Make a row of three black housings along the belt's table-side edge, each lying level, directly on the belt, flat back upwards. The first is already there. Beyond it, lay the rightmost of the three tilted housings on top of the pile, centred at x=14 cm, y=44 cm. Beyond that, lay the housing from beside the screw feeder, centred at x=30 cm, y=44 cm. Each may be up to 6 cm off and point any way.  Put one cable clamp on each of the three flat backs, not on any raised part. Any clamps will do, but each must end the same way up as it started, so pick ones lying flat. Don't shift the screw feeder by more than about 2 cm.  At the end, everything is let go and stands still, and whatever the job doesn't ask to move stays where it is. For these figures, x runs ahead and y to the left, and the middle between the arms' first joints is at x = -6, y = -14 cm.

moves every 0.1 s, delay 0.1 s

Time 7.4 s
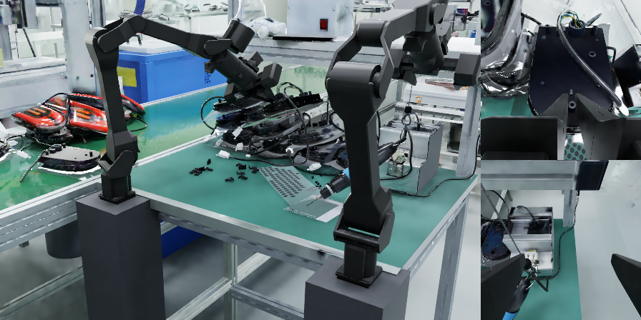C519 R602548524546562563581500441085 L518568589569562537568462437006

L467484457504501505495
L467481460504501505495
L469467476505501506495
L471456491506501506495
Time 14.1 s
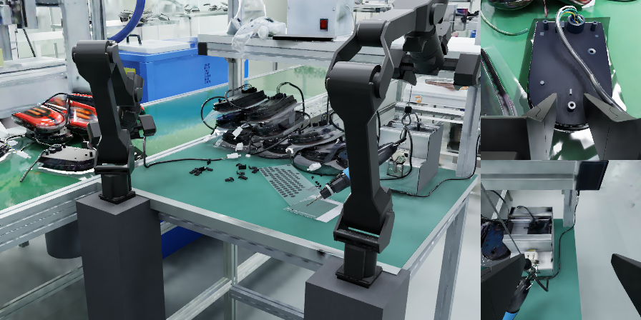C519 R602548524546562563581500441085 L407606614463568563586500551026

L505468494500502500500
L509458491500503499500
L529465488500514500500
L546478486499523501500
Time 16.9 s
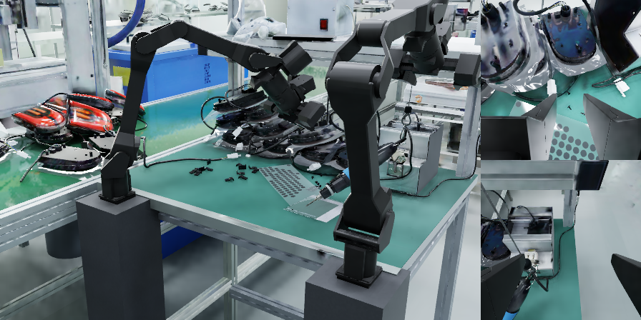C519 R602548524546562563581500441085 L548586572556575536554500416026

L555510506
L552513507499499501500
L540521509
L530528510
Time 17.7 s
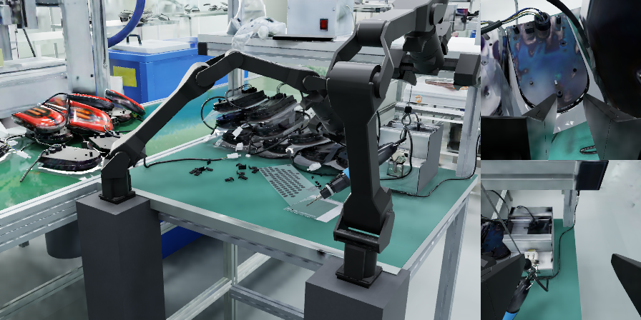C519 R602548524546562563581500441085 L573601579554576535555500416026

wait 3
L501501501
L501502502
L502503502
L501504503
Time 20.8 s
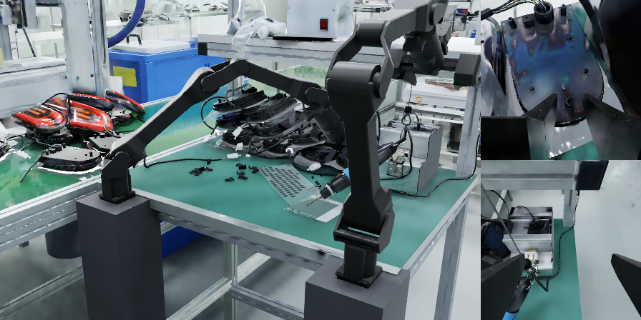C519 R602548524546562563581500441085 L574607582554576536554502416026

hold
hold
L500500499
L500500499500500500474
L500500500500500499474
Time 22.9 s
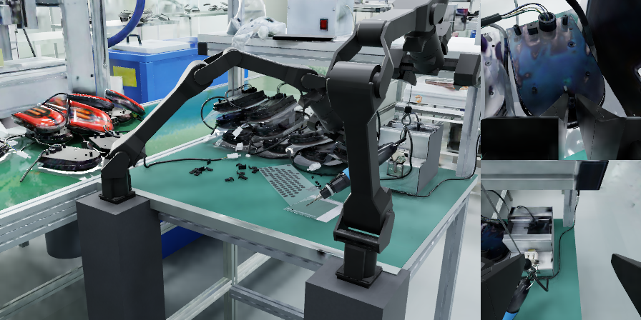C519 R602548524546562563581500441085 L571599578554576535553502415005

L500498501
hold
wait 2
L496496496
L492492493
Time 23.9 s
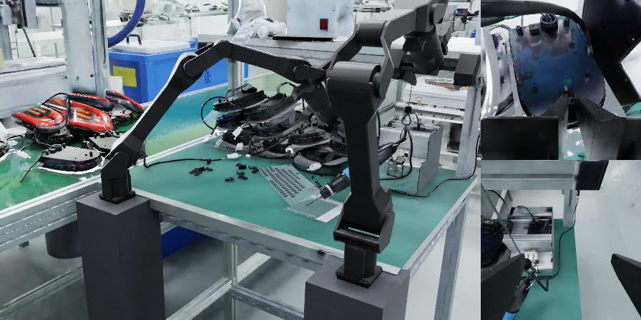C519 R602548524546562563581500441085 L564590572554576536554502416005

L469466470499501500496
L469463470499502500496
L470462471500503500496
L470460472500505499496
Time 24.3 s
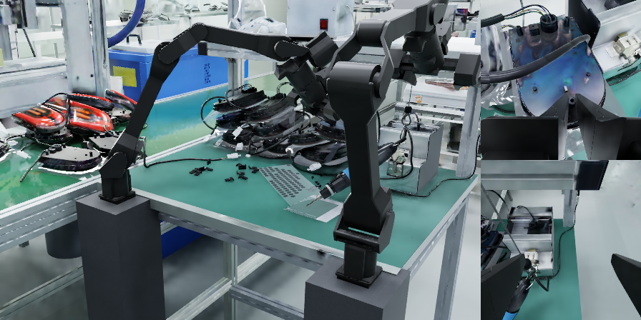C519 R602548524546562563581500441085 L553574560555576535552502414005

L470461473499505499496
L469460473499505499496
L464462486
L460464498
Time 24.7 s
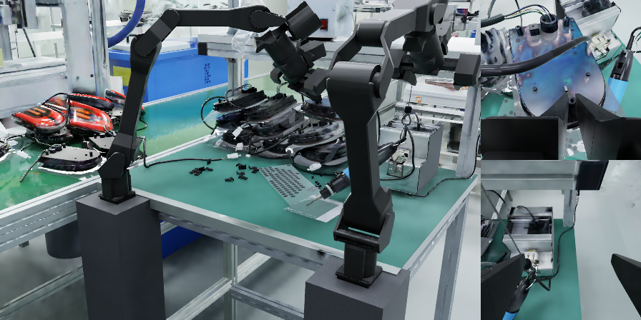C519 R602548524546562563581500441085 L541558550558575531546501411005

L456470513500498499496
L455474521500497500496
L454482526500494500496
L453487528500493501496
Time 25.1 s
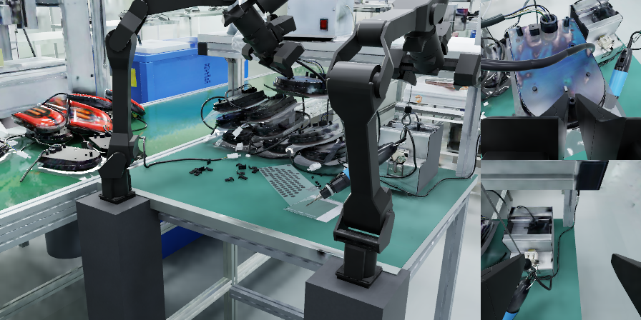C519 R602548524546562563581500441085 L522546557557575534551501414005

L452496529500491501496
L452500530500489501496
L452504530500488500496
L452505531500487500496
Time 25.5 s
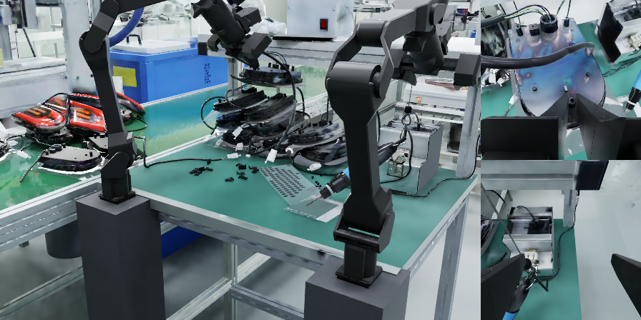C519 R602548524546562563581500441085 L502544569551575542563501422005

L453506531500487500496
L453505531500487501496
L454506532499487501496
L454507533499486500496
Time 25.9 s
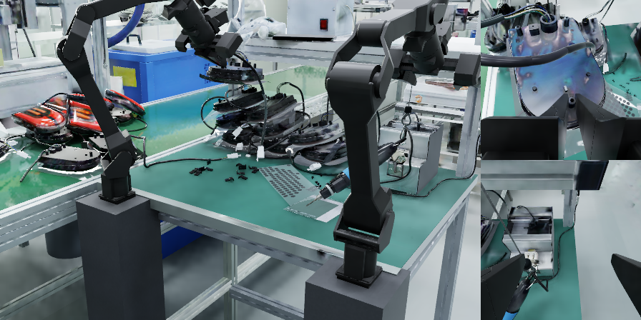C519 R602548524546562563581500441085 L482546581542575552577501436005

L457511536500485500496
L459513538500485500496
L463516540500485500496
L466518542500484500496
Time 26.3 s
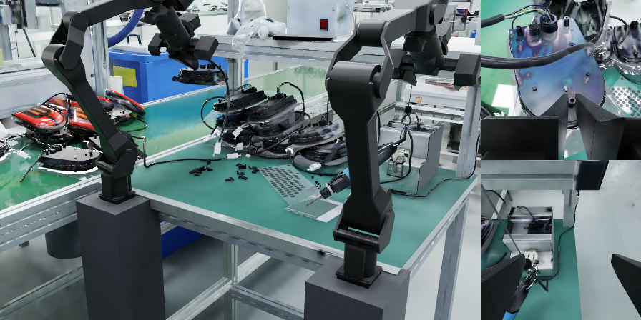C519 R602548524546562563581500441085 L464550596530575559589500454005

L470520543500484500496
L472522545500483500496
L474524545500484500496
L474525545500484500496
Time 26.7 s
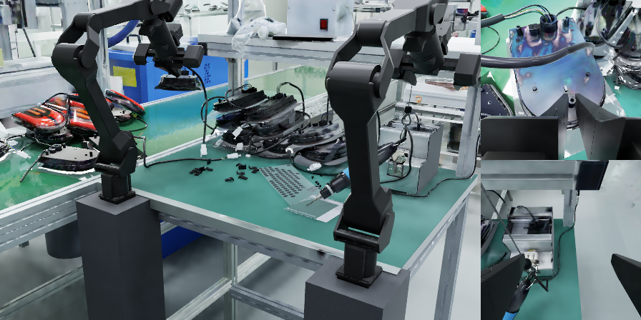C519 R602548524546562563581500441085 L452559614515574565597501476005

L475528543500485500496
L475531542499485500496
L477534540500487500496
L478537538500488500496
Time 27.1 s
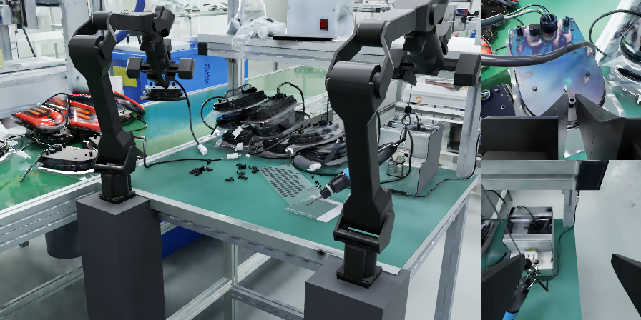C519 R602548524546562563581500441085 L441571630501575567600501497005

L478540536500489500496
L479540534500490500496
L484541527500492500496
L489541520500494500496
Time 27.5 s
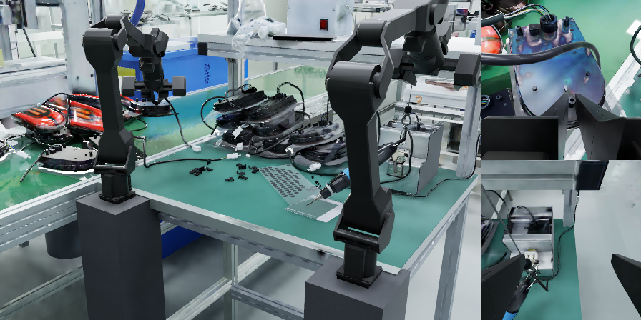C519 R602548524546562563581500441085 L431587643491574566599502511005

L495539511
L499535504
L500526500
L501518500
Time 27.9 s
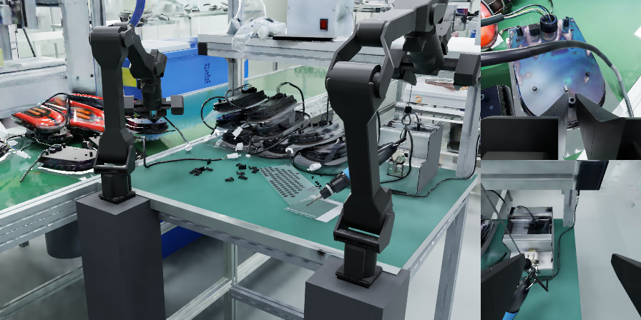C519 R602548524546562563581500441085 L430601645489574566599502514005

L501509500
L501504500
hold
hold
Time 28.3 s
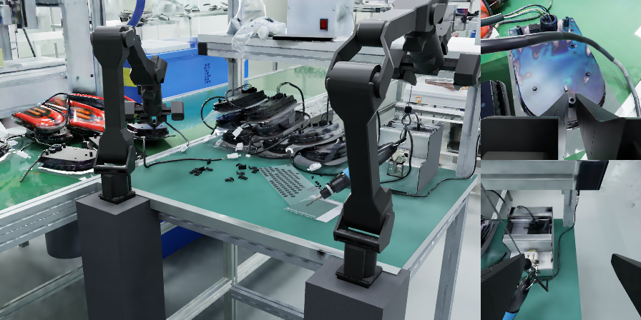C519 R602548524546562563581500441085 L430603645489574566599502514005

L500502499
L500503497
L500503496
L500503496
L500503498
L500504498
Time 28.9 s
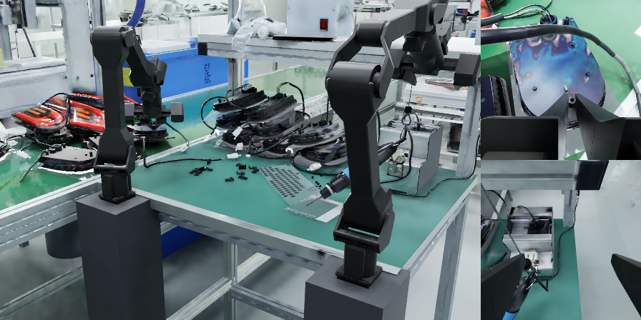C519 R602548524546562563581500441085 L430604644489575566599502514005

L500504498
L500505497
L500504499
L500505500
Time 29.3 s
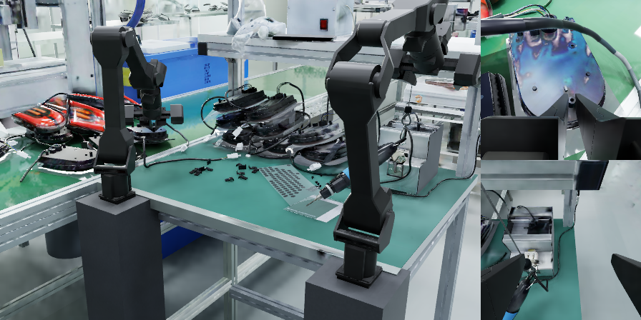C519 R602548524546562563581500441085 L430605643490574566599501514005

L500506499
L500500500
L500500500
hold
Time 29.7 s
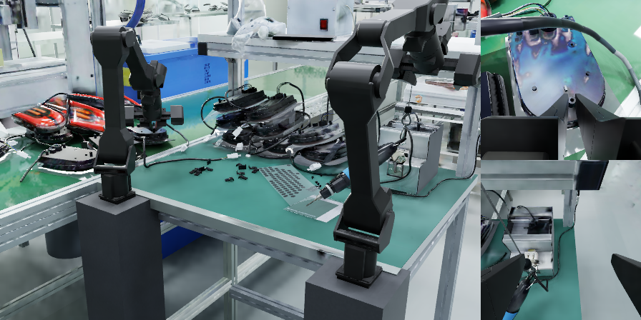C519 R602548524546562563581500441085 L430606643490574566599501514005

hold
L500501499500500500521
L500499499500500500521
L500499500500500500518
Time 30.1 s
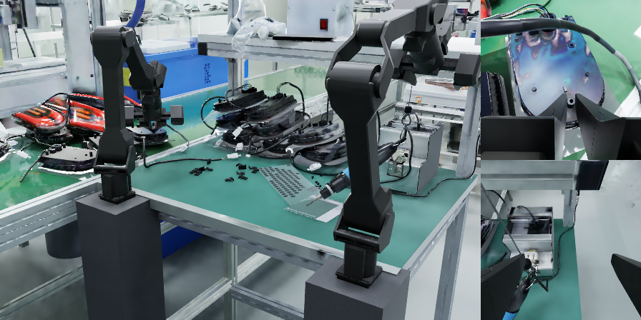C519 R602548524546562563581500441085 L430606643490574566599501514028

hold
hold
hold
L500492499
L500485497
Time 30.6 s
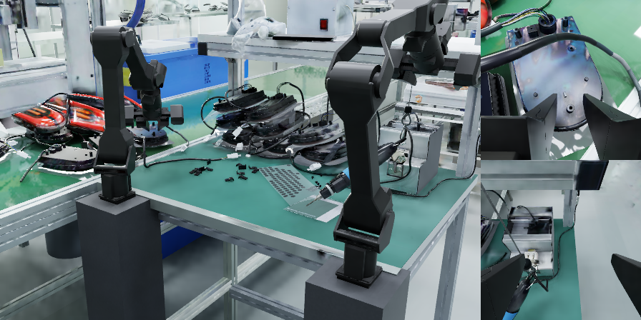C519 R602548524546562563581500441085 L430605643490574566599501514026

L501470494499498499500
L502460491499496499500
L514468478497489497500
L525483465494483495500
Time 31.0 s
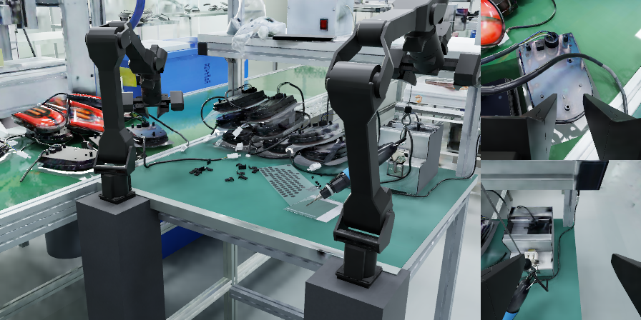C519 R602548524546562563581500441085 L432592639487575565598500520026

L532499457490481492500
L532506456488481489500
L533509455487480490500
L534509455486478491500
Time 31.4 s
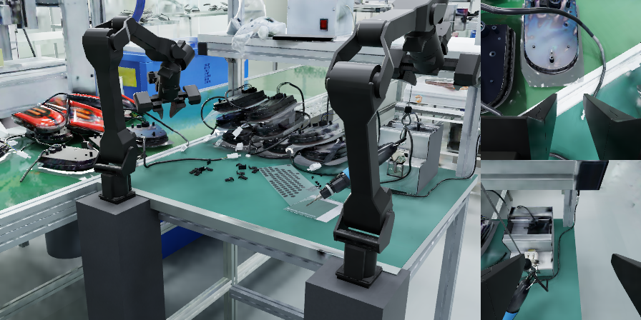C519 R602548524546562563581500441085 L446592622481586548588493547026

L533508456488476494500
L533509456489476496500
L533510456493476499500
L534510456496477501500
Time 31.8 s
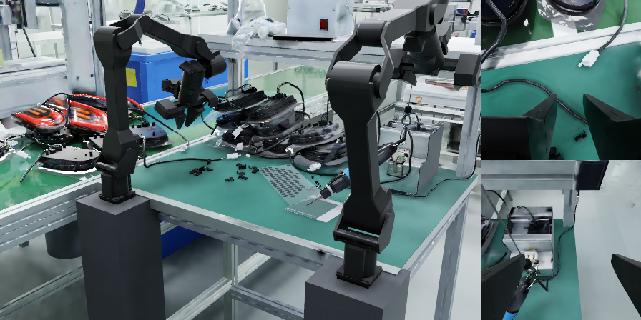C519 R602548524546562563581500441085 L460595605474592529568496573026

L532517458497479500500
L530523461497481499500
L523531469496486498500
L519534475497490498500
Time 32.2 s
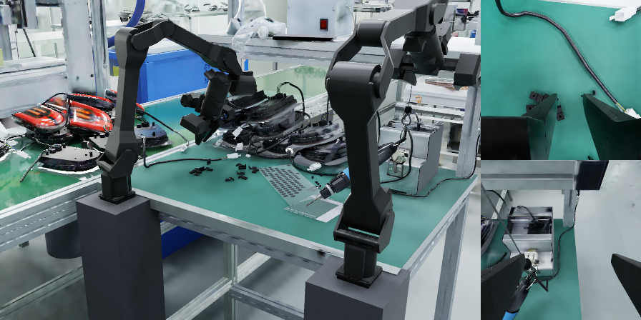C519 R602548524546562563581500441085 L472604590468593518546499589026

L511528485498494499500
L508519490499496500500
L503509495
L500504498
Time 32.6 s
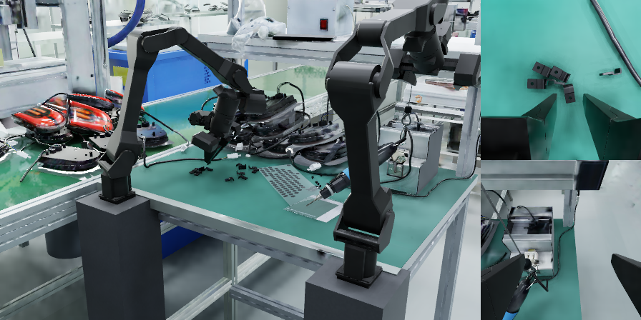C519 R602548524546562563581500441085 L477612586469594515541499591026

hold
hold
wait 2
L500502500499498500500
L500503501500495499500
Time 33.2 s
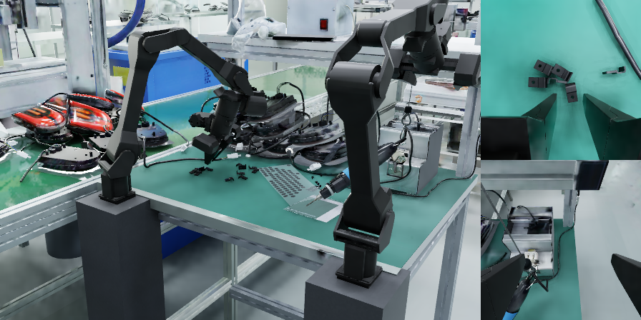C519 R602548524546562563581500441085 L476613586469594515541499591026

L500504502500494499500
L500505502500494500500
L500503501499496501500
L501503501500497500500
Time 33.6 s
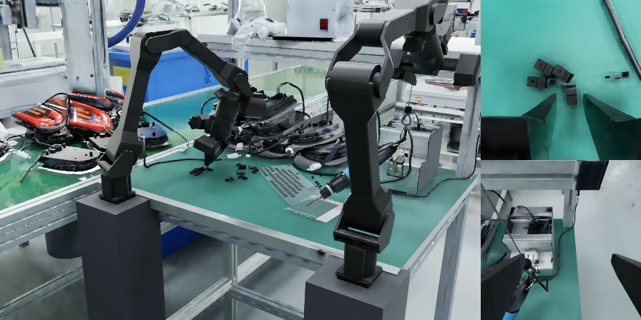C519 R602548524546562563581500441085 L476614587468594512533499594026

L501504501500496500500
L500504501500495500500
L499504502500495500500
L500503501
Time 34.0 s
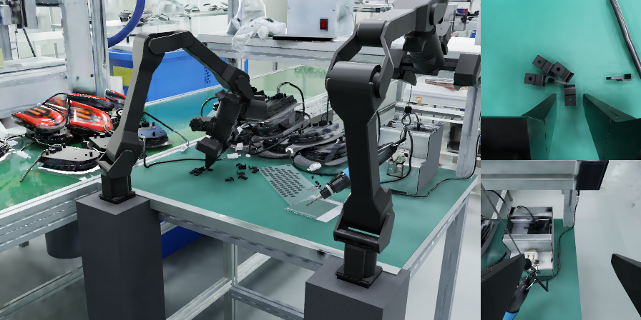C519 R602548524546562563581500441085 L476616587467594510528499596026

L500503500
L500504500
L500505500
L500505500500499500500
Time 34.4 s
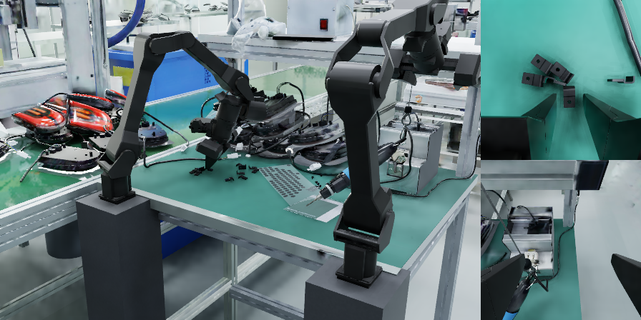C519 R602548524546562563581500441085 L476617587467594510527499596026

L500503500
L499504500
L500504500
L500503500
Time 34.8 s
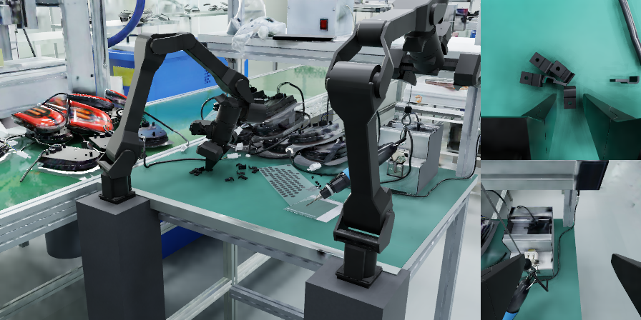C519 R602548524546562563581500441085 L476618587467594510527499596026

L500500500
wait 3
L500501500500500500490
L500499500500500500490
L500499500500500500489
L500499501500500500494
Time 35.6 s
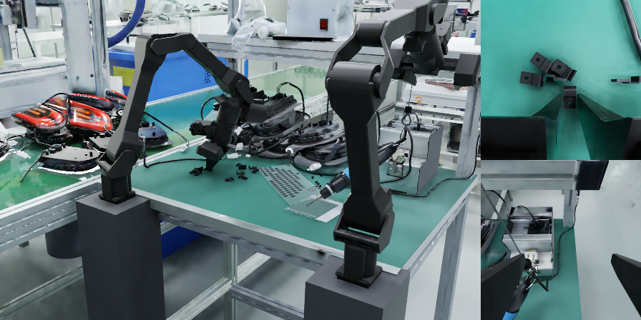C519 R602548524546562563581500441085 L476618587467594510527499596011

hold
hold
L501484500
L501469500
